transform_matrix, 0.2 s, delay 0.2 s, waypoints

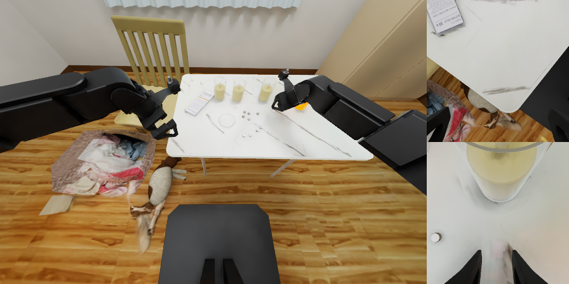R 646 -248 38, 43 20 -88, 41 -91 -1, 29. L 487 172 125, 20 -27 -94, -82 -57 -1, 99. Base. Camera 218 24 468, 50 0 -87, 0 -100 0
right matrix: 0.804 0.414 0.426 0.646 0.362 -0.910 0.202 -0.248 0.471 -0.008 -0.882 0.038; gripper: 0.029
left matrix: 0.534 -0.821 0.203 0.487 -0.774 -0.571 -0.273 0.172 0.340 -0.011 -0.940 0.125; gripper: 0.099
base: 0.000 0.000 0.000

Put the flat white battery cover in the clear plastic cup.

right matrix: 0.803 0.416 0.426 0.647 0.364 -0.909 0.203 -0.247 0.472 -0.008 -0.881 0.034; gripper: 0.030
left matrix: 0.534 -0.821 0.203 0.484 -0.774 -0.571 -0.273 0.171 0.340 -0.012 -0.940 0.122
base: 0.000 0.000 -0.001
